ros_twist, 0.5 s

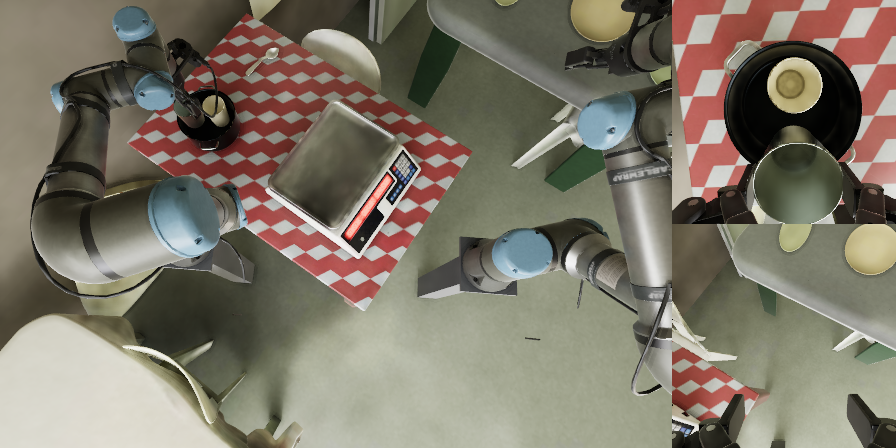R 369 -501 418, 46 -1 -89, -1 -100 0, 87. L 344 446 168, 1 0 -100, -51 -86 0, 69. Camera -200 -3 1112, 25 1 -97, 8 -100 1

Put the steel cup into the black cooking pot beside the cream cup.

right_twist: {linear: {x: 0.000, y: 0.000, z: 0.000}, angular: {x: 0.00, y: 0.00, z: 0.00}}
right_gripper: {position: 0.087}
left_twist: {linear: {x: 0.000, y: 0.006, z: -0.156}, angular: {x: 0.00, y: 0.00, z: 0.00}}
left_gripper: {position: 0.028}
